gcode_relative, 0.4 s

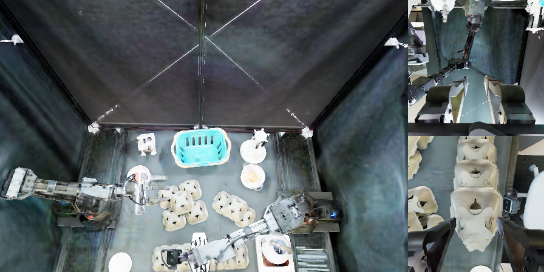R -207 -16 197, 1 -2 -100, -100 -5 -1, 61. L 2 120 300, 1 -100 1, 100 1 -1, 22. Camera -223 -3 1254, 44 -1 -90, 2 -100 2

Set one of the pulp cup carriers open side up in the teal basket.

T1 G91 G1 X0.5 Y-1.6 Z-5.2 A-0.1 B-0.1 C0.0 S60.8
